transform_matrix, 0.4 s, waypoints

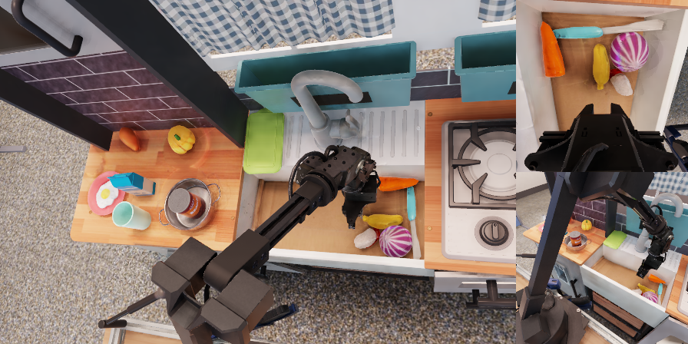R 305 -130 142, -16 11 -98, -99 -2 16, 20. Camera 147 -253 838, 27 38 -88, 10 -93 -37
matrix: -0.001 -0.987 -0.162 0.305 -0.994 -0.016 0.108 -0.130 -0.109 0.161 -0.981 0.142; gripper: 0.020

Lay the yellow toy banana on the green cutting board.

matrix: -0.026 -0.985 -0.172 0.299 -0.990 0.001 0.143 -0.133 -0.141 0.174 -0.975 0.108
